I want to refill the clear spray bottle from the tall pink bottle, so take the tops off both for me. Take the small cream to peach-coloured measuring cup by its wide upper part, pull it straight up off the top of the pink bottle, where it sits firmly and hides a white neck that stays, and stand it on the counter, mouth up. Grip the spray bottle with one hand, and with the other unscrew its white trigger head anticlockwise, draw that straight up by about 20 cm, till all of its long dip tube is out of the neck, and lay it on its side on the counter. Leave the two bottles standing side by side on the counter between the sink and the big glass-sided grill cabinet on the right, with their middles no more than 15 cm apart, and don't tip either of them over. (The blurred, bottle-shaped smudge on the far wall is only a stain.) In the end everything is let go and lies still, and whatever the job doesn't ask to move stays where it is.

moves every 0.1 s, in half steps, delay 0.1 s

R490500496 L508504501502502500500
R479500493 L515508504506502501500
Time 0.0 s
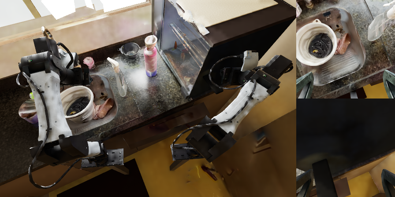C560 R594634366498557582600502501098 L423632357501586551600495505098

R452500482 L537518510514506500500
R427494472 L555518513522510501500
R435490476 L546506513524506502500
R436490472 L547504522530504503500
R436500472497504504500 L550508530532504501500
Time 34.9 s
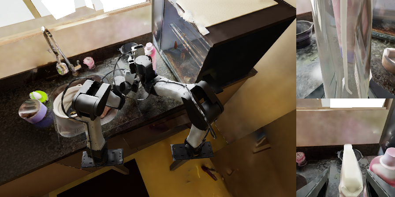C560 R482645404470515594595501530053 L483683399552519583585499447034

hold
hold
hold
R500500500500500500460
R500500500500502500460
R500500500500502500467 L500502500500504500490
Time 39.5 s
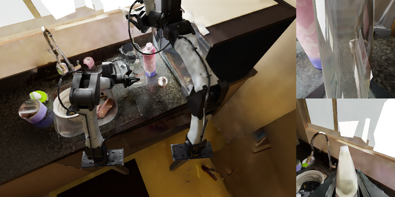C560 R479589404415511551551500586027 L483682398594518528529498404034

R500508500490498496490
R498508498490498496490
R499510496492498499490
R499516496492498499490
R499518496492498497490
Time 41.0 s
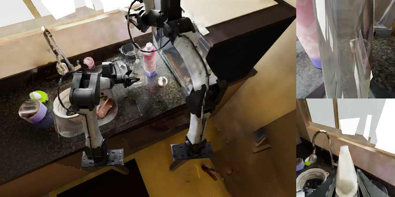C560 R479590404414515549550503586027 L483683398594518528529498404034

hold
R504498488500504500490 L502500502
R507498479500506500490 L501500506500498500490
R520494452502516500490 L498502510500496500490
R532472424510524502490 L498504512500494500490
R530450426517522505490 L498504512
R531454434531522499490 L498506514502494500490
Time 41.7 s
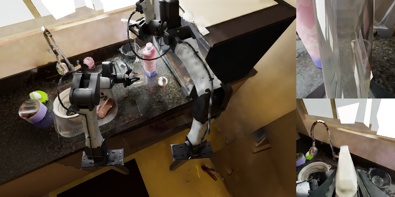C560 R481599398418523552555508583027 L482682399594518530531497405034

R528486452536524489490 L496508514502494500490
R523522469529522484490 L498508514
R517540482532518477490 L498510512
R517540493539516474490 L498510512502496500490
R515528494538512476490 L498510512
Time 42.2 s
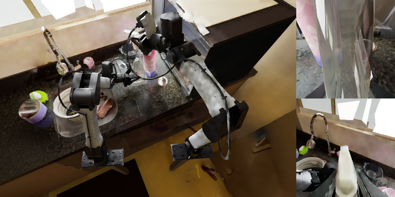C560 R484605387424524560561494579027 L482683401593518532533497406034

R514526490541510474490 L498510510
R514522488543508472490 L499510508
R512518488540508476490 L499510508
R512522490541508474490 L499510506
R513526492541506472490 L499510506
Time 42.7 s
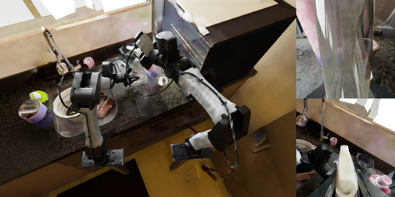C560 R485621383431531565559471576027 L482684402593519533534497406033

R513522492539506474490 L499510504
R513526492537506471490 L499510504
R511528492539506472490 L499512504
R511522492536504475490 L499512504
R513528494535504473490 L499510504
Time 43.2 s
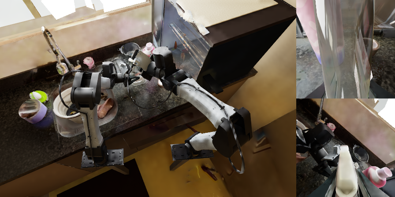C560 R485635379436536568550452572027 L482684402593518533534497406033

R513528494537504471490 L497508504
R511522494535504473490 L497506504
R509528493533502471490 L500506502
R511530496535502471490 L500504502
R510524498532502475490
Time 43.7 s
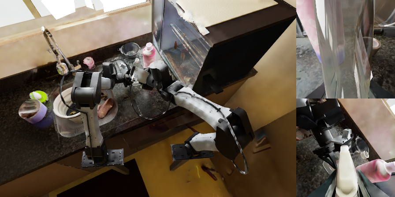C560 R486649375443541571537435567027 L482685402593518533534498406033

R511530496531502472490
R509530497533502471490
R506528499531502472490
R509540497527502470490
R508546501527500468490
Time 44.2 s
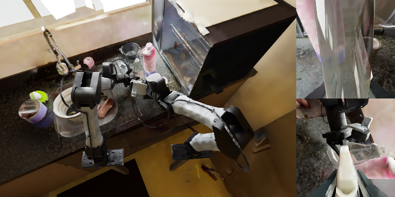C560 R487662371449545574520423560027 L482685402593518533534498406034

R506546501525500469490
R506552499523500467490
R506552499523500467490
R506544501523500471490
R508550499521498471490
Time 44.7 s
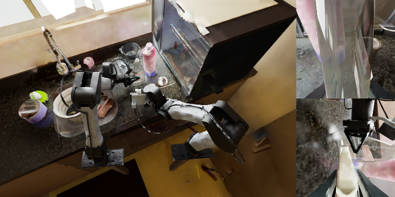C560 R487678367456550575500417555027 L482685402593518533534498406034

R506548501521498471490
R504538503520498477490
R501532506519500483490
R500522510518502489490
R500508512517502495490
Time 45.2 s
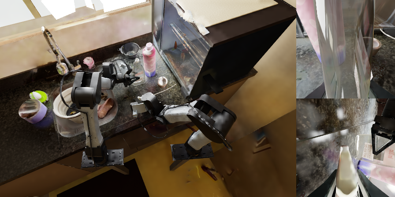C560 R488693364463554576482416551027 L482685402593518533534498406034

R498506512514504498490
R498502512512504500490
R498506510512504502490
R501508508510502500490
R501502508510502500490
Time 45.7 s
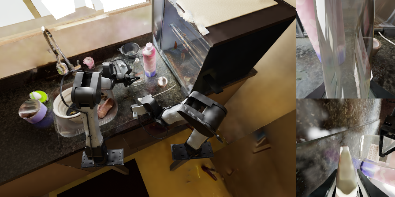C560 R489697364463553577480415549027 L482685402593518533534498406034

R498498510510502502490
R498498510510504502490
R501504508508504501490
R501506506508504499490
R501498506508504501490
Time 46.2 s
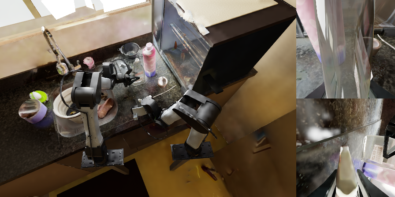C560 R488699365463552577481414548027 L482685402593518533534498406034

R503498505506502499490
R504498503
R503498505
R503498505
R503498505
R503498505
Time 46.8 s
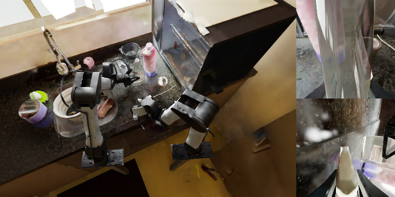C560 R488699365463550578481414547027 L482685402593518533534498406034

R504498503
hold
hold
hold
hold
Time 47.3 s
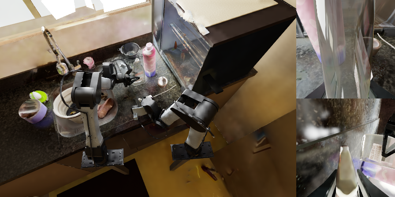C560 R489699366464550579481413546027 L482685402593518533534498406034

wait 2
R500500500500500500519 L500496498500498500539
R500500500500500500519 L500490498500498500539
R500500500500500500517 L500490498500498500532
L500490500
R504498490 L492486497
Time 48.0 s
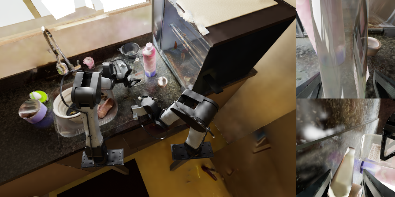C560 R488699366464549579481413545044 L482685402593518533534498406071

R507496481 L483484493
R516488464 L464474484
R523476455 L445464475
R523458459 L428450467
R523454469498506502500 L429434463508504499500
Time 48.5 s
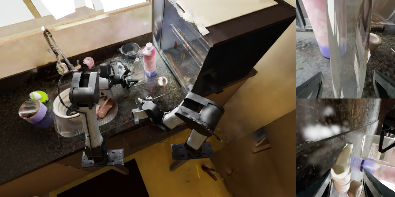C560 R490697360462549579479413544044 L476686401591520535537494407071

R522460477496506499500 L439434460510506498500
R521484483492506497500 L469448465509508497500
R520490487491504495500 L481456467507510497500
R518486489493504493500 L485460469507508497500
R513472492494504497500 L482454473507508497500
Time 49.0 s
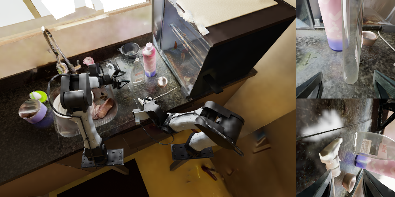C560 R492690356463548580481412544044 L465682397591521536538494408071

R507464495 L481448481510506498500
R502468498 L480446485512506498500
R503472496 L486448486512506498500
R502480498 L494450487513506496500
R502478498 L494450489511506496500
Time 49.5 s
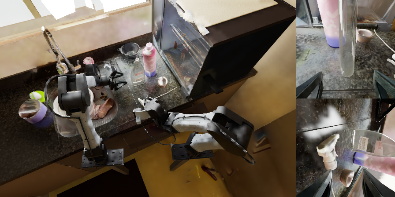C560 R494686355464549579480413545044 L461681395591521535537493407071

R500474500 L492450489513504496500
R500468500 L487448490512504498500
R498468500 L489448490512504498500
R498474502 L495450491512504498500
R498482502 L501450492513504496500
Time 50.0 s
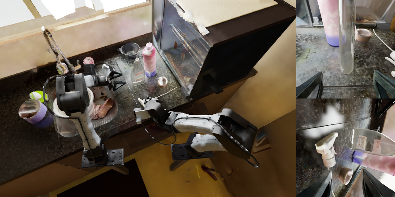C560 R494683354464549579480413545044 L459681394591521534536493407071

R498484502 L503452494511504496500
R497482504 L503454494511504496500
R497482504 L501454494511504496500
R497482504 L501460496510504498500
R498488502 L501474496507502497500
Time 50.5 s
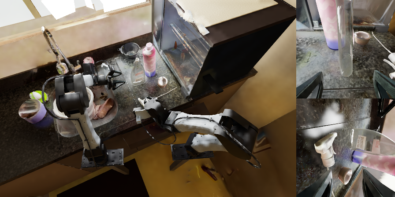C560 R494682354464550579480413546044 L459677393592519534535496406071

L500492498
hold
L498504500
L500506500
L500506500
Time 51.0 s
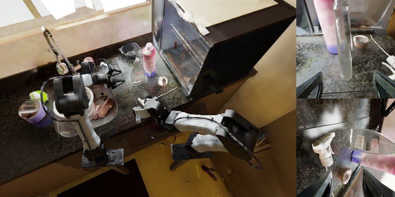C560 R494681354464550579481413546044 L459674393593517533534498406071

L500506500
L500506500
L500506498
L500506498
L500506498
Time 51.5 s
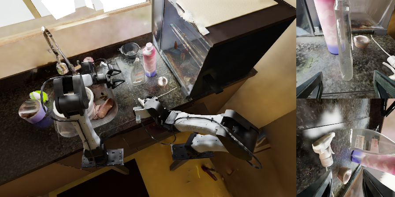C560 R494681354464550579481413546044 L459674393593517534534498406071

L500504500
L500504500
L500504500
hold
hold
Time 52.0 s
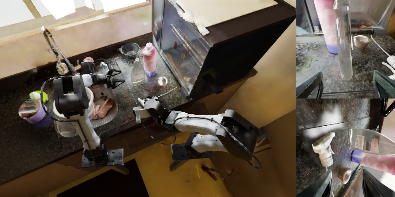C560 R494681354464550579481413546044 L459674393593517534534498406071

hold
hold
hold
hold
hold
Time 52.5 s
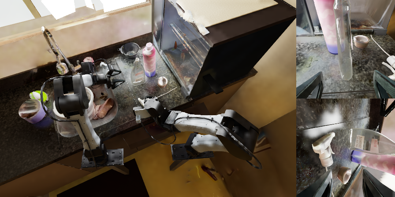C560 R494681354464550579481413546044 L459674393593517534534498406071

hold
hold
hold
hold
hold
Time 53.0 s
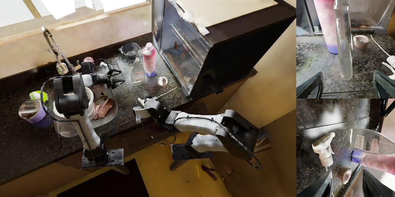C560 R494681354464550579481413546044 L459674393593517534534498406071

done
